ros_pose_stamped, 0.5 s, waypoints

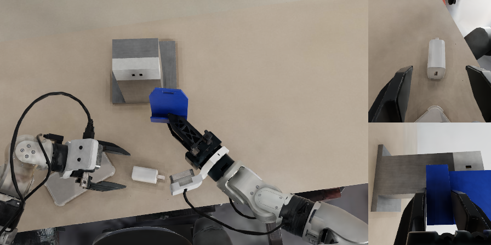R 292 -26 110, 74 67 -2, 4 -1 100, 25. L 217 70 59, -14 -86 -49, -99 15 1, 55. Camera 81 -36 935, 24 -1 -97, -6 -100 0
right_pose: {position: {x: 0.2916, y: -0.0260, z: 0.1095}, orientation: {x: 0.301, y: 0.647, z: 0.646, w: 0.272}}
right_gripper: {position: 0.0249}
left_pose: {position: {x: 0.2174, y: 0.0698, z: 0.0588}, orientation: {x: 0.565, y: -0.654, z: 0.325, w: 0.384}}
left_gripper: {position: 0.0549}

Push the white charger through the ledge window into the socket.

right_pose: {position: {x: 0.2959, y: -0.0274, z: 0.1152}, orientation: {x: 0.237, y: 0.651, z: 0.650, w: 0.314}}
right_gripper: {position: 0.0000}
left_pose: {position: {x: 0.2164, y: 0.0610, z: 0.0539}, orientation: {x: 0.545, y: -0.673, z: 0.310, w: 0.392}}
left_gripper: {position: 0.0537}
